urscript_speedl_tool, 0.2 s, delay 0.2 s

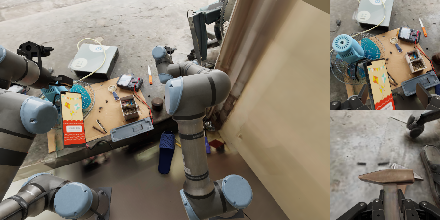R 46 848 912, 26 85 46, 96 -24 -12, 29. L -414 516 469, -2 88 48, 100 0 4, 87. Camera 938, 0 82 57, 100 0 0

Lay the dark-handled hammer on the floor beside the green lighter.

speedl(in_tool([-0.177, -0.042, -0.043, 0.17, 0.09, -0.31]), a=5) # right
rq_move(254) # right
speedl(in_tool([0.000, 0.000, 0.000, 0.00, 0.00, 0.00]), a=5) # left
rq_move(1) # left
